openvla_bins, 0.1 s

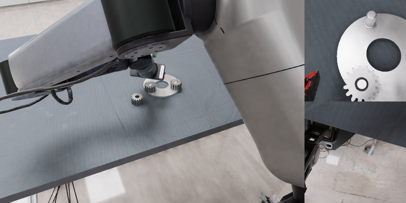R 361 -150 770, 13 91 39, 77 -34 54, 98. L -5 -86 872, 15 14 98, 97 15 -18, 78. Camera 579, 0 -75 -66

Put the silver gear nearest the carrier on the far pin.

128 128 128 128 128 128 253 128 128 128 128 129 129 203
